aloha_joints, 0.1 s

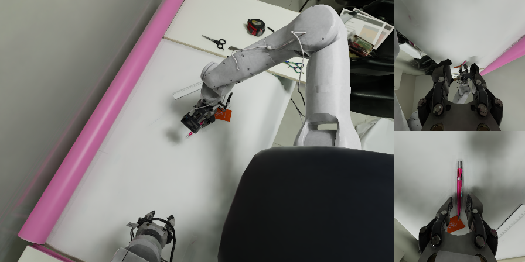R joints -123 29 92 -104 -23 -31 16, 354 -357 15, 12 31 -94, 94 -35 1, 31. L joints 152 44 -158 -125 -171 13 43, 323 34 164, 12 -46 -88, 99 -4 16, 40. Camera 211 23 917, 15 -35 -92, -92 -39 0
[2.661, 0.767, -2.758, -2.189, -2.991, 0.234, 0.746, 0.33, -2.140, 0.514, 1.612, -1.822, -0.403, -0.549, 0.283, 0.26]

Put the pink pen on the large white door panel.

[2.661, 0.767, -2.758, -2.189, -2.991, 0.234, 0.746, 0.33, -2.151, 0.509, 1.615, -1.816, -0.411, -0.546, 0.274, 0.25]
